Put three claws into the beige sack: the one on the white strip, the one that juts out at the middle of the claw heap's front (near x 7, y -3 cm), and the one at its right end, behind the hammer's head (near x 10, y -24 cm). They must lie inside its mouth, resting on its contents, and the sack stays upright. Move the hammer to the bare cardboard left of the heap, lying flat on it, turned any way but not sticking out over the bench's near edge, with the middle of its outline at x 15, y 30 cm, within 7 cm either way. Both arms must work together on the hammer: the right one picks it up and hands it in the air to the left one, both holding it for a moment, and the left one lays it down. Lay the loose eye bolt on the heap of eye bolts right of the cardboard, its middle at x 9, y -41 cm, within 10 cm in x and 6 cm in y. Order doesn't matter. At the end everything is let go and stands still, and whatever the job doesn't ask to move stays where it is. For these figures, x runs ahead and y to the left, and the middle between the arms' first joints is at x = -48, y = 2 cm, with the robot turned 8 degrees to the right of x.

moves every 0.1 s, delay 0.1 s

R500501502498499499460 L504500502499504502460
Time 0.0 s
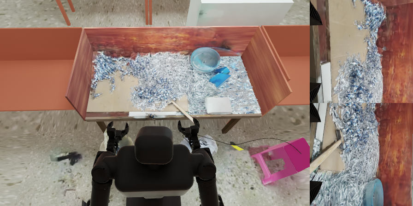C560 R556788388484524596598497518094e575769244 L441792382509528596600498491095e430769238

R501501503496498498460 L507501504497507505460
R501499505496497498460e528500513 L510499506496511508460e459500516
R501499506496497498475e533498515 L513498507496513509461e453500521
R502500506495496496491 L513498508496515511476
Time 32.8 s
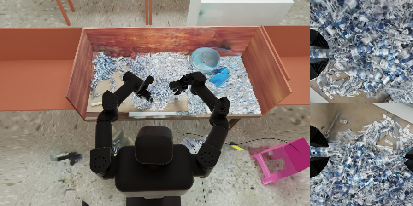C560 R541795445472595512462478590018e589725358 L494806431535593507574477436017e441721362

L501498491
L503498489
L500489486
L497481485
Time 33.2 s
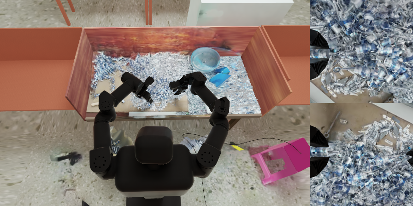C560 R541795445472595512462478590018e589725358 L493805427534594507574478437017e435721362

L494472487
L493466489
L496477495e486486498
L500491499e495491499
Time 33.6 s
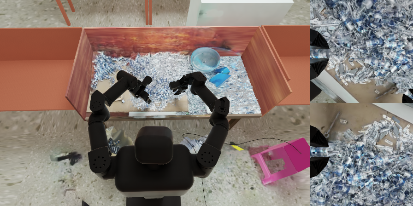C560 R541795445472595512462478590018e589725358 L490795422535593506574477437017e427718360

hold
hold
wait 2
L496500494501501501490
L491501487501502501490
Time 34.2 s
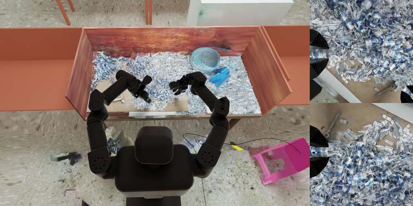C560 R541795445472595512462478590018e589725358 L490794422535594507574478436017e425717360

R498500499 L486503479501503501490
R496500497 L484505474501504501490
R492499495 L483505471501505501490
R490500493500502500490 L482505470501505501490e469497486
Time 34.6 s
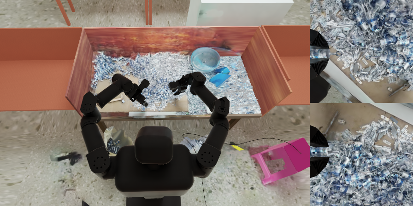C560 R539795444472595512462478590018e590725358 L483795414533594508571481433017e415718356

R486500490 L482505470501504501490e470495484
R483500488500502500490 L479505471501504503490
R482501487 L481505471501505502490
R481501486500501500490 L481504470502505501490
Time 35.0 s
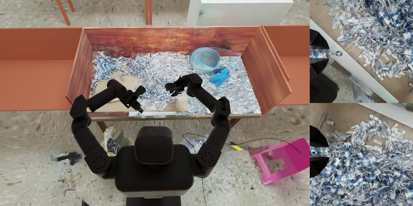C560 R533795441472595513465478591018e591725357 L475797402531595507568483428017e402717350

R482501487500502500490 L480505470501504502490
R481501486500502500490 L481505470501504502490
R480502486499502500490 L482508472501505502490
R480501486499502500490 L480511474502505502490
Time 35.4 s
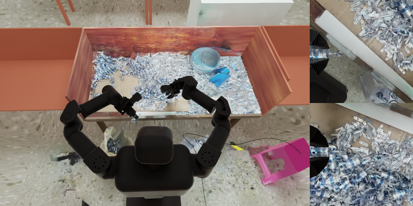C560 R526795436473595514468478592018e592725357 L467799390529595508564487424017e392718342

R480501486 L481515476501505501490
R480501486500502500490 L481518479501504501490
R480501486e495508501 L481523482501504502490
R479501485500502500490e494509501 L481526483500504502490
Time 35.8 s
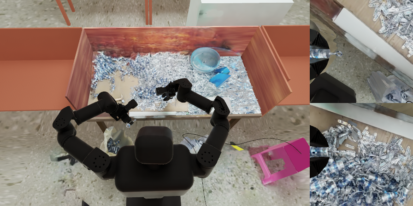C560 R518795431473595514471478593018e590726358 L458805383527596509559491420017e385720334

R479501485 L480527483500504501490
R479500486500502500490 L480527484500504501490
R480500487 L480527483500504502490
R480500487500502500490 L481527483500504502490
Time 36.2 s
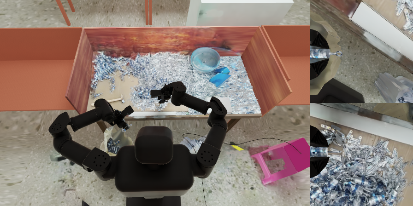C560 R510795425474595515474478594018e587728359 L450815378525596509555494417017e380723327

R480500487 L480527483500504502490
R479500486500502500490 L480527482501504502490
R480500486 L480527482501504502490
R480500486500502500490 L480527482500504501490
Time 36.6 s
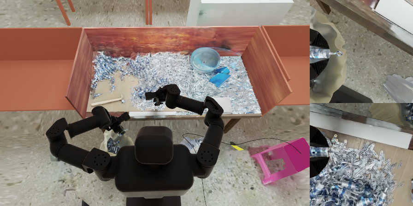C560 R501795420475595516477478595018e582729360 L441826372523597510550498413017e377725320

R480500487 L480527483500504501490
R479501486500502500490 L479527483500504502490
R480501487 L481529484500503502490
R480501487500502500490 L482530486500503502490
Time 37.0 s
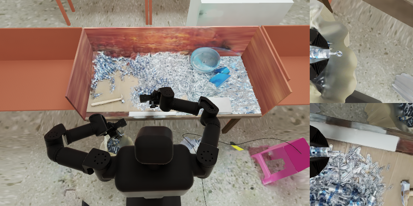C560 R493795415475596516480478596018e577730362 L433836367522597511544500410017e374727314

R481502488 L484532488
R480504488500502500490 L486533491
R481506489500503500490 L489535494
R480507490 L490536495
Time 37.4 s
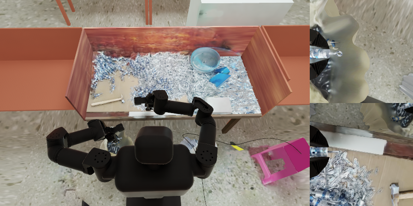C560 R485796410476596517483478596018e570732363 L428848364521597511542501409017e375730313

R482509491500502500490 L491537496e507520503
R483510492500503500490 L491537496e508522503
R486512494 L495537497
R489512496 L496533498
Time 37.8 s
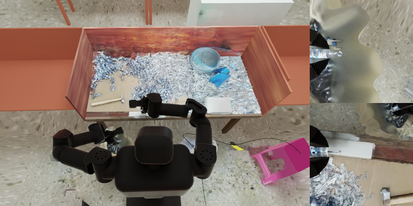C560 R477799406476595518485479597018e563736363 L425863363521597510542501409017e378737315

R495509499 L497522499
R497508499500501500490 L498519498
R498508500 L499518499
R497508498 L499517498
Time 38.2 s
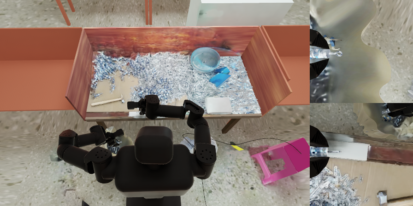C560 R475803405476595518486479597018e560738362 L424872364521597510542501409017e381742318

R498506499 L498515498
R499504500 L499510498
R500505501 L499508498
R500505500 L499508499
